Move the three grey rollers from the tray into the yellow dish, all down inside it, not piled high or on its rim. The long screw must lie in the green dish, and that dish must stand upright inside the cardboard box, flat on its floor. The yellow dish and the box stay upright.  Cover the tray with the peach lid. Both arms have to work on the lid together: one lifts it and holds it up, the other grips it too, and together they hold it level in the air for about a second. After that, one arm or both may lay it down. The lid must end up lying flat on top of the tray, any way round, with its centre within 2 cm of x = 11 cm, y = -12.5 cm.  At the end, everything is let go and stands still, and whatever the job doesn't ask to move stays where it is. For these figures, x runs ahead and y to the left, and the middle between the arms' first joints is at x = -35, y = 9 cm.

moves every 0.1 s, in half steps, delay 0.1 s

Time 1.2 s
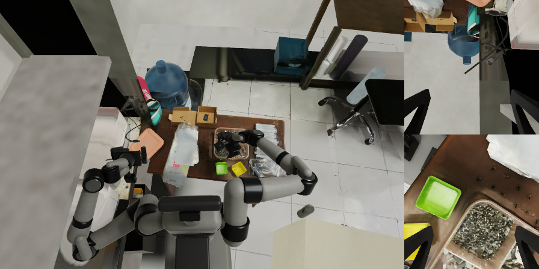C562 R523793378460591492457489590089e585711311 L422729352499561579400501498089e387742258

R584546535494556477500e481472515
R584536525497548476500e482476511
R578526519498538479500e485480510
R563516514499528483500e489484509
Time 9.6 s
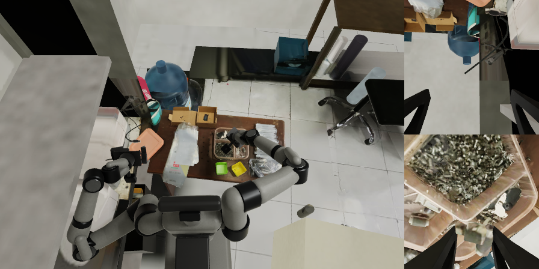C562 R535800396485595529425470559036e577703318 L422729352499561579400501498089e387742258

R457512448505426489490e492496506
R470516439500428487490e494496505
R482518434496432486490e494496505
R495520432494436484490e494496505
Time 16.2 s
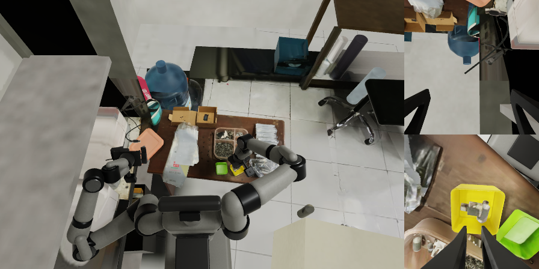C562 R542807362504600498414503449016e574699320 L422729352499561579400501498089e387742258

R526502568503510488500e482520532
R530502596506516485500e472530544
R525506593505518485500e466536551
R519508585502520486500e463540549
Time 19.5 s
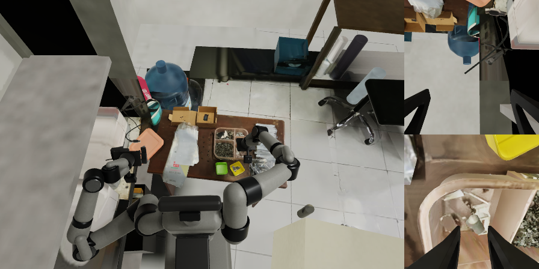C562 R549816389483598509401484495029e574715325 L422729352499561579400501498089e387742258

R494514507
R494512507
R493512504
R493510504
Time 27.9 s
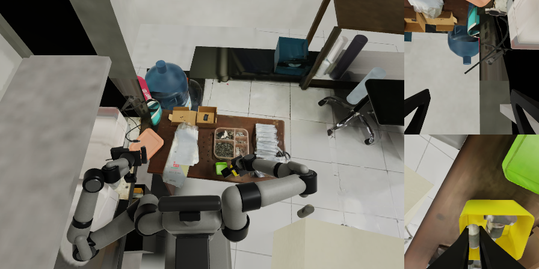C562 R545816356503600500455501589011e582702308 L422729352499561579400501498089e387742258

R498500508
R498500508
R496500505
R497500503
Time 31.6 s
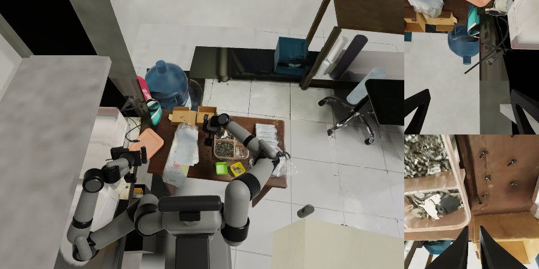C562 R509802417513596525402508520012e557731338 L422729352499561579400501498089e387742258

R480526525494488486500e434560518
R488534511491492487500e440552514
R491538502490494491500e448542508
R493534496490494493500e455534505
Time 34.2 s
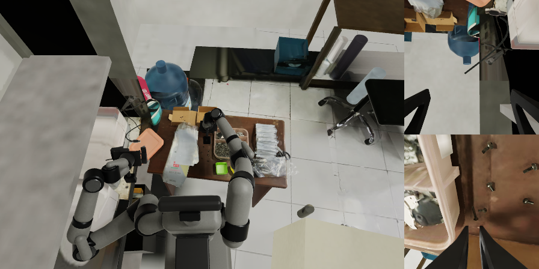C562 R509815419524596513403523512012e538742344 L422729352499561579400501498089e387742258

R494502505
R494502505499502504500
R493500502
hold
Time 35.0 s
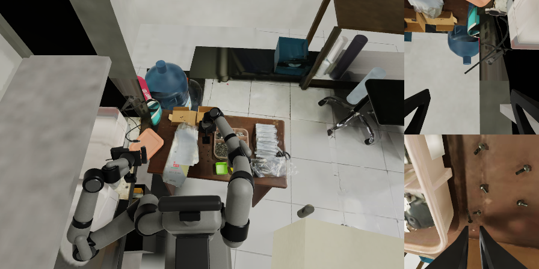C562 R507816420523597511403521512012e535740345 L422729352499561579400501498089e387742258

hold
hold
hold
hold
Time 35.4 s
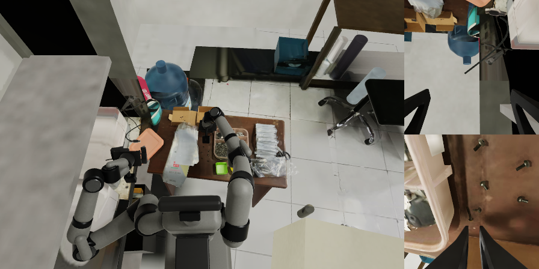C562 R508816420522597511403521513012e535740345 L422729352499561579400501498089e387742258

hold
hold
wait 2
R506508502
R511514505
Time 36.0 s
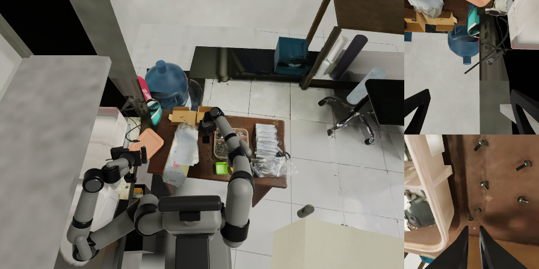C562 R508816420522597511403521513012e535739345 L422729352499561579400501498089e387742258

R512518503
R498512501
R491510502
R496510501
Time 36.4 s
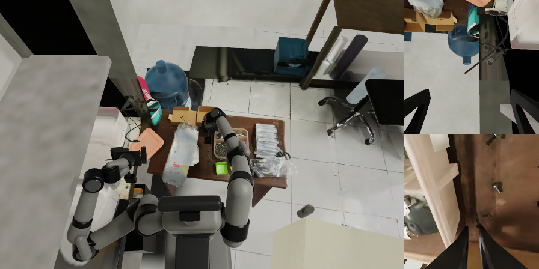C562 R511820422523597512403521515012e533739346 L422729352499561579400501498089e387742258

R499510498
R494508498
R494506498
R494504498
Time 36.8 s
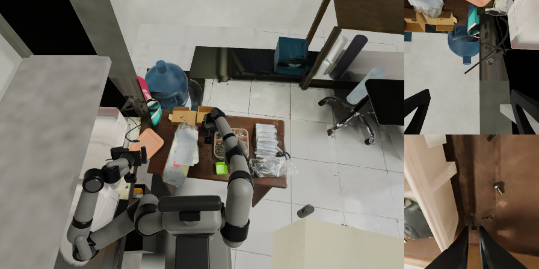C562 R511821422523597512403522514012e532739346 L422729352499561579400501498089e387742258

R497504497499498510500
R497506497499498518500
R493508494497498524500
R502506494498500520500
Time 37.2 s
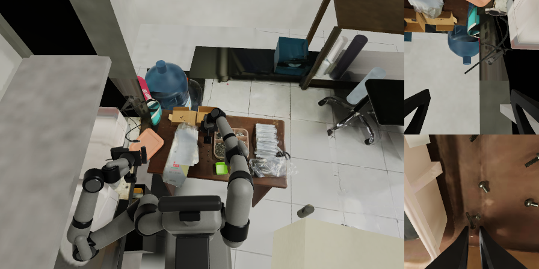C562 R508821422514598512402512513012e532739346 L422729352499561579400501498089e387742258

R506506495499500510500
R504506495
R502504494
R501502496
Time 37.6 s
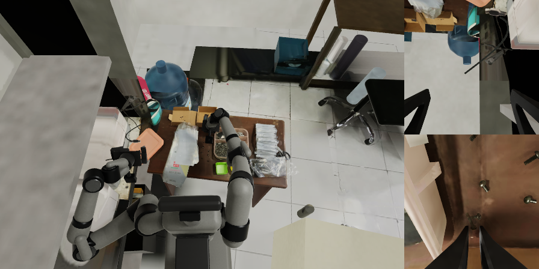C562 R508821422507599512401506513012e534740346 L422729352499561579400501498089e387742258

R504504495
R504504495498498499488
R504504495498500499488
hold
hold
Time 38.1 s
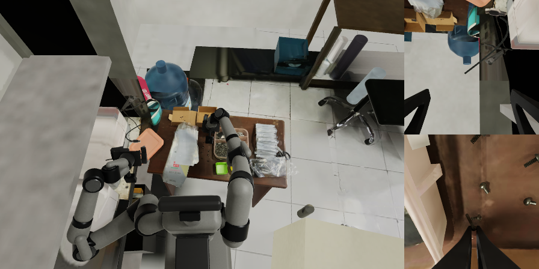C562 R508821422507599512401505513005e534740346 L422729352499561579400501498089e387742258

R502504499
R501496498
R500486500
R502478499
R503468503
R503472505
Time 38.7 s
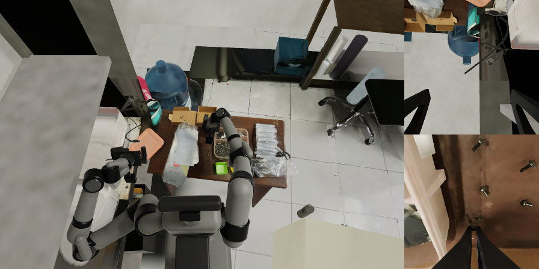C562 R508819420506599510401505513005e537740345 L422729352499561579400501498089e387742258

R505472506
R503466505
R500460508
R502462509
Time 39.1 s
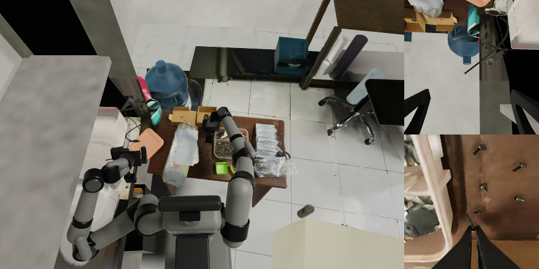C562 R508815420506599509401505513005e540740344 L422729352499561579400501498089e387742258

R502476507
R502486507
R503492505
R501492504
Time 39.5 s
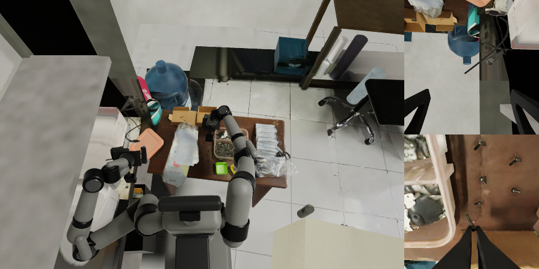C562 R508812420506599510401505513005e541739344 L422729352499561579400501498089e387742258

R500492506
R500492506
R498494506
R499496504
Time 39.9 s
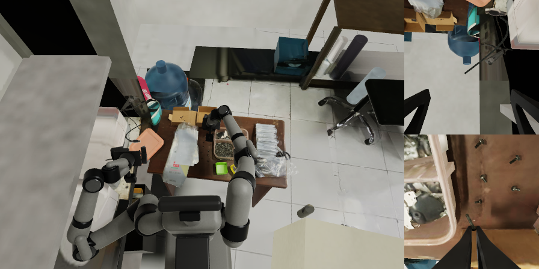C562 R508811420506599511401505513005e541739344 L422729352499561579400501498089e387742258

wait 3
R498496501e499498502
R490492505503502505496e502496501
R478482510505504510496e506492500
R464474515508504515496e511490499
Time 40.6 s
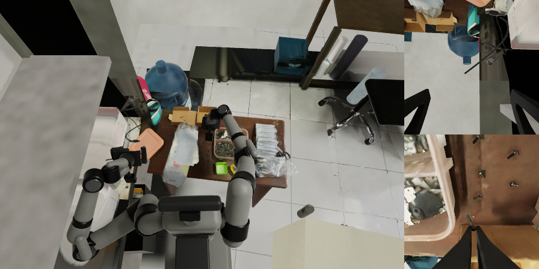C562 R507810421506599512401504514005e542738344 L422729352499561579400501498089e387742258

R457464519511506520496e515486498
R449458518512508524496e520482497
R444454515512510529496e524480497
R441452510512512531496e527476493
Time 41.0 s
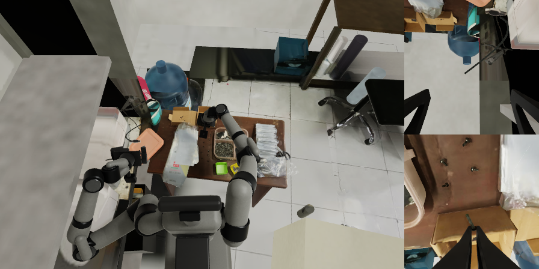C562 R497803424493598519402490519005e544735344 L422729352499561579400501498089e387742258

R439452501509514532496e529474494
R442452493505516533496e529472492
R444456484503516532496e530470490
R452464478501520534496e533468487
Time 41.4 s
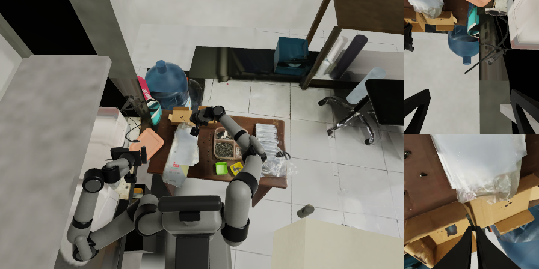C562 R484794424475593526410467529005e550730342 L422729352499561579400501498089e387742258

R463474468497524532496e536468485
R480484463493528529496e537466482
R494494457491532524496e535464479
R510506453487536521496e535464479
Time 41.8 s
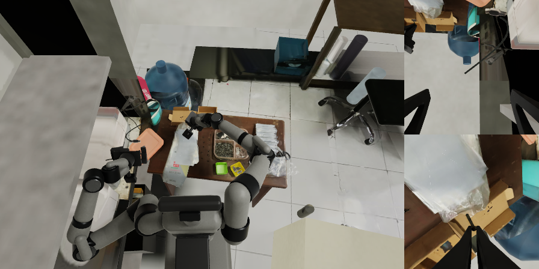C562 R477790416460587528426451546005e556724339 L422729352499561579400501498089e387742258

R526516447485538516496e534464477
R545526445483542509496e535464475
R560532438482544505496e533464472
R570538431482544499496e532464470
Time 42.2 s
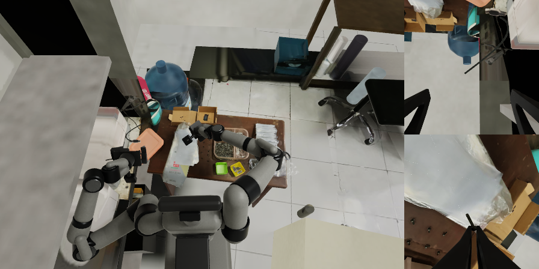C562 R484797401462588528450455574005e564716334 L422729352499561579400501498089e387742258

R583542424483544495496e530466469
R588540420482544491496e528468469
R593536417483542487496e526470470
R591528418484536483496e521472471
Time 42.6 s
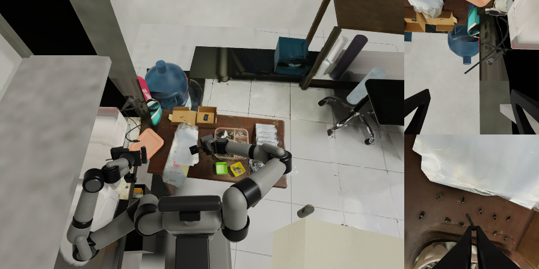C562 R499806386475594525470468590005e568711329 L422729352499561579400501498089e387742258

R585524417484532483496e521476473
R577518423486528483496e517480476
R567512428488524484496e514482479
R553506441491518487496e511486483
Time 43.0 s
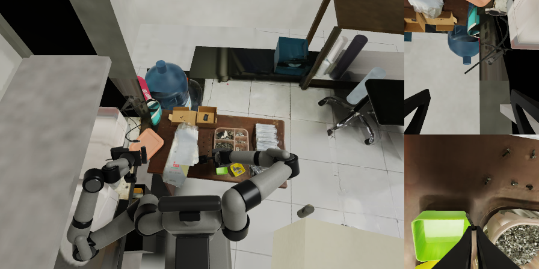C562 R518812366494599515489484598005e572706324 L422729352499561579400501498089e387742258

R537502459495512490496e508490486
R521500477497508495496e504494493
R508498494e501496496
hold
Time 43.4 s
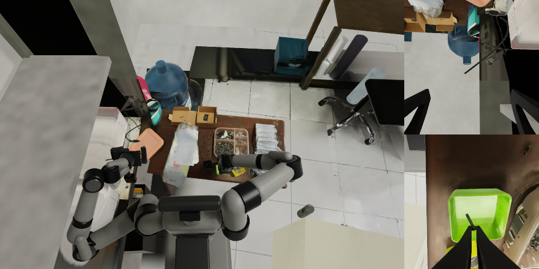C562 R523812360500599512494488599005e573704322 L422729352499561579400501498089e387742258

hold
hold
hold
hold
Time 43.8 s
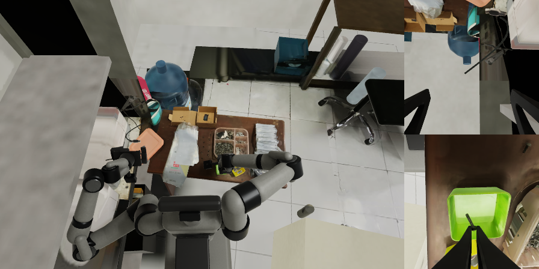C562 R523812360500599512494488599005e573704322 L422729352499561579400501498089e387742258

hold
hold
R498512499
R499524502
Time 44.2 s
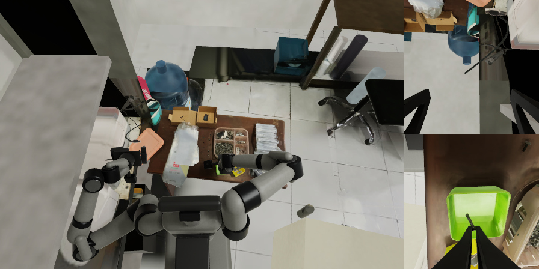C562 R523812360500599513494487599005e573704322 L422729352499561579400501498089e387742258

R498528501
R496530505
R490530507
R491528508
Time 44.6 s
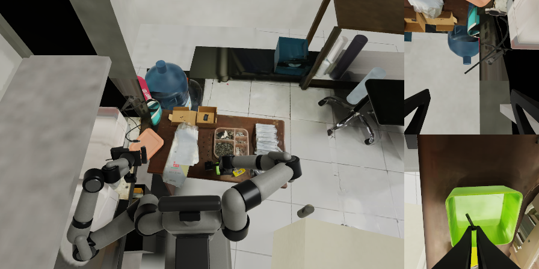C562 R525817360501599512496488599005e573707322 L422729352499561579400501498089e387742258

R491514508
R492504506
R493500508504498501517
R493500508504498501517
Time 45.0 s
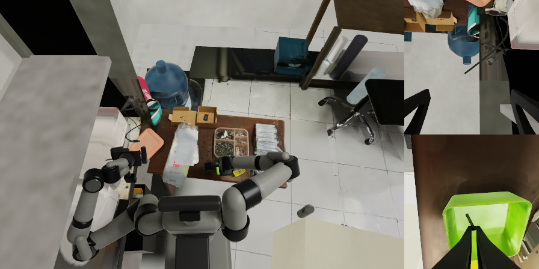C562 R525820360501599512496489599006e573709324 L422729352499561579400501498089e387742258

R492500506502498501513
R494500505
R494500505
hold
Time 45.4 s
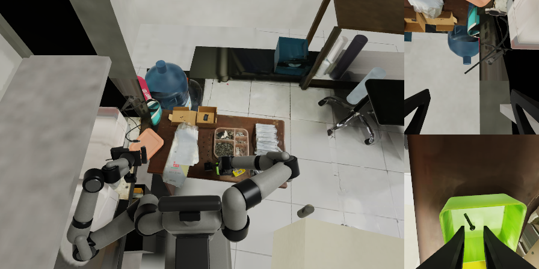C562 R524820361501599513495487599020e572710324 L422729352499561579400501498089e387742258

hold
R500488500
R500476500
R502476499
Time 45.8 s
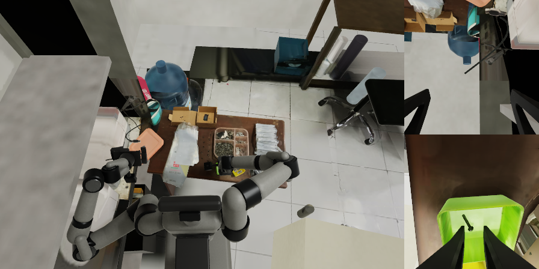C562 R523819361500599513495487599020e572709324 L422729352499561579400501498089e387742258

R503474490
R508474486
R508480486
R509492484
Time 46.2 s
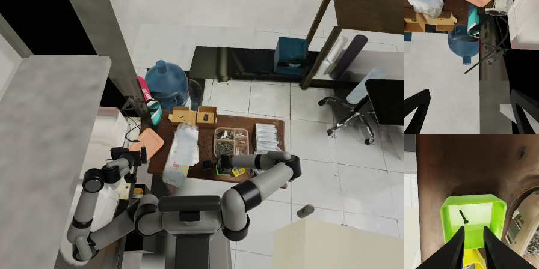C562 R522814362499599515493485599020e573706323 L422729352499561579400501498089e387742258

R508498479
R506500481
R505500485
R506498485
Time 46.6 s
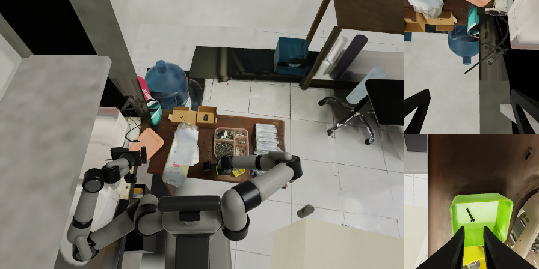C562 R522813359499599514493486599020e573705322 L422729352499561579400501498089e387742258

R505498483
R506500487
R507500492
R505500489
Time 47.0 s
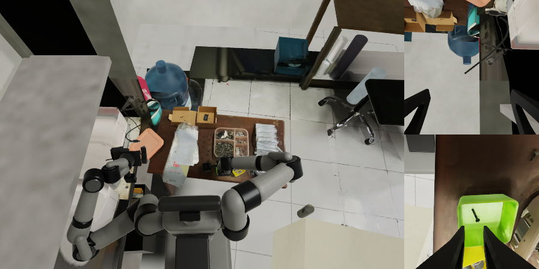C562 R521813358499599513493487599020e573705322 L422729352499561579400501498089e387742258

R505500485
R505500483
R506500485
R506500485
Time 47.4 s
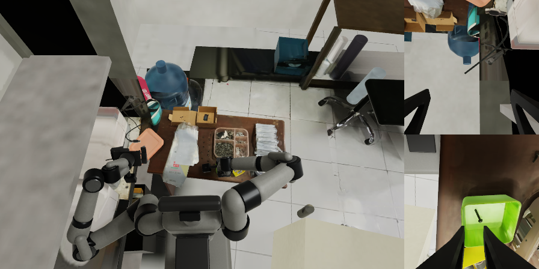C562 R521812356499599514493486599020e574705321 L422729352499561579400501498089e387742258

R504500487
R505502489
R507502492
R506500493
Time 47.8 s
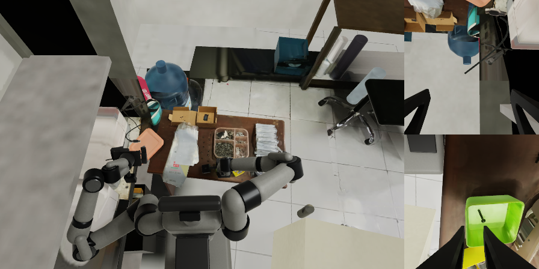C562 R521812355499599514493486599020e574705321 L422729352499561579400501498089e387742258

R507500492
R507502492
R506502495
hold
hold
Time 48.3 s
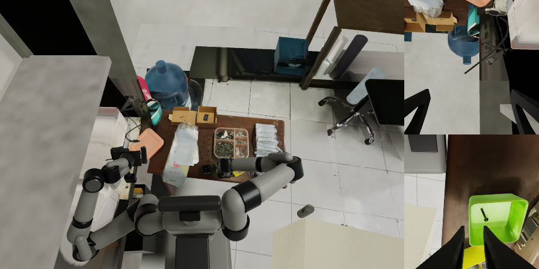C562 R521813355500599513494487599020e574705321 L422729352499561579400501498089e387742258

R502510501
R502522501
R500528500500498500500
R501530504
R493522504
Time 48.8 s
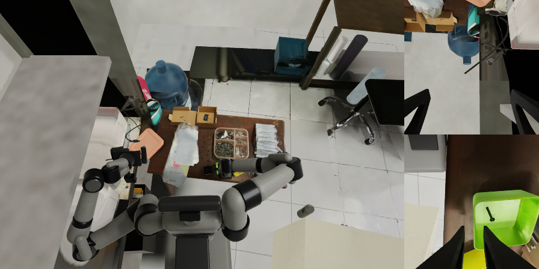C562 R524816354501599513496488599020e574707321 L422729352499561579400501498089e387742258

R491516503
R490506505
R492502506
R492500506
